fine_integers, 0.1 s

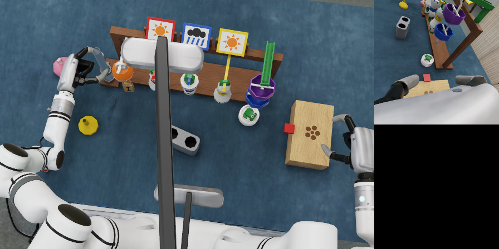R 309 -324 238, 44 69 -57, 89 -25 39, 60, tips -4 83 137, -15 134 153, -14 79 81, -30 80 71, -46 83 61. L 478 288 129, 45 -89 0, 89 45 0, 40, tips 1 87 129, 20 123 149, 18 80 81, 34 81 71, 54 79 71. Camera -4 -1 1354, 26 3 -97, 11 -99 0
30895,-32438,23783,-19005,-17594,-13143,6005,-353,8322,13700,-1452,13405,15336,-1394,7923,8088,-3040,7980,7074,-4590,8304,6116,47807,28842,12890,8577,13966,-8521,3959,97,8692,12864,2012,12326,14850,1792,7976,8149,3352,8080,7058,5437,7913,7076

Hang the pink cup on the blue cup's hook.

30878,-32429,23758,-18994,-17622,-13137,5812,-355,8301,13717,-1448,13431,15337,-1393,7925,8085,-3039,7980,7074,-4590,8304,6115,47880,28896,13071,8564,13926,-8518,4534,96,8693,12863,2015,12292,14842,1792,7976,8149,3352,8080,7058,5437,7912,7075
